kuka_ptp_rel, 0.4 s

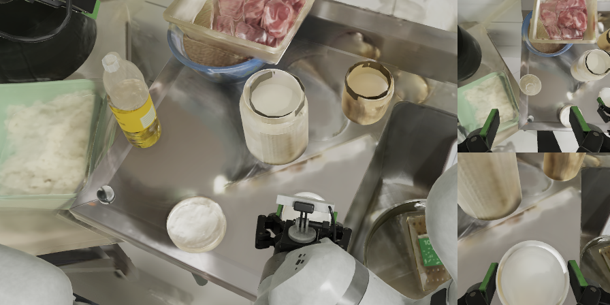R joints 21 48 46 -126 -125 108 146, 352 115 16, 82 17 -55, 21 -98 0, 87. L joints 6 -62 6 -160 2 127 10, 353 446 404, 49 1 -87, 2 -100 -1, 91. Camera -13 -6 891, 42 29 -86, 41 -91 -11

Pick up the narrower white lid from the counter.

R: PTP_REL {A1 -3.10, A2 -4.28, A3 4.33, A4 -2.34, A5 3.62, A6 -0.45, A7 -4.22}
R: GRIP(63.3)
